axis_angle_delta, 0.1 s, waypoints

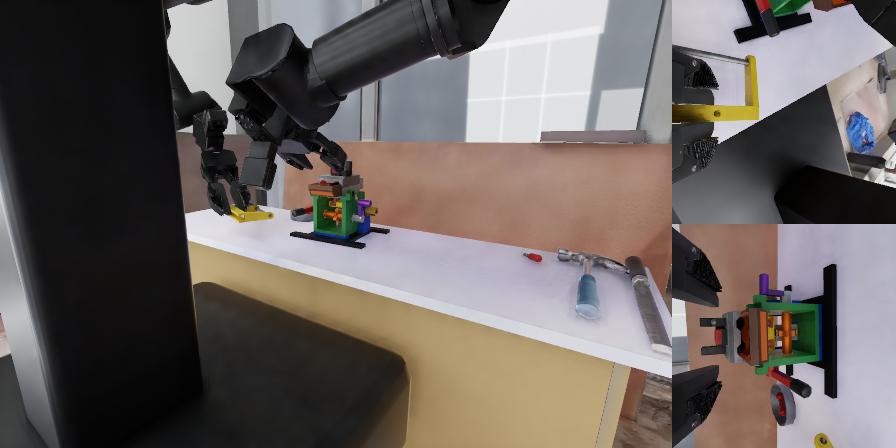R 228 -16 164, 84 11 -53, -10 99 4, 61. L 150 189 65, -26 -66 -71, -91 40 -4, 17. Camera -368 -459 231, 80 55 -25, 57 -82 0

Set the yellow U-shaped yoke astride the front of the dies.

right position: 0.4 -0.1 1.6; rotation: 0.51 0.80 0.31 9.5; gripper: 3.3
left position: 0.0 0.0 0.0; rotation: 0.82 -0.49 -0.29 0.7; gripper: 0.0
